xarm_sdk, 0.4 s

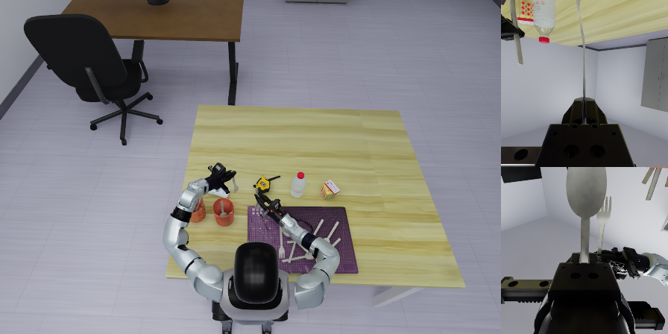R 368 26 198, 61 76 25, -78 63 -1, 9. L 408 124 282, 67 -67 -31, 69 72 -5, 2. Camera -184 20 1184, 57 4 -82, 9 -100 1
right.set_servo_cartesian([367.5, 26.0, 198.3, -3.1, 75.7, 48.2])
right.set_gripper_position(91)
left.set_servo_cartesian([407.8, 124.3, 282.1, -170.0, 71.8, 145.7])
left.set_gripper_position(17)

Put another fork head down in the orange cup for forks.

right.set_servo_cartesian([367.6, 26.0, 198.3, -3.1, 75.7, 48.2])
right.set_gripper_position(0)
left.set_servo_cartesian([370.2, 254.7, 288.4, -165.4, 72.8, 166.6])
left.set_gripper_position(0)
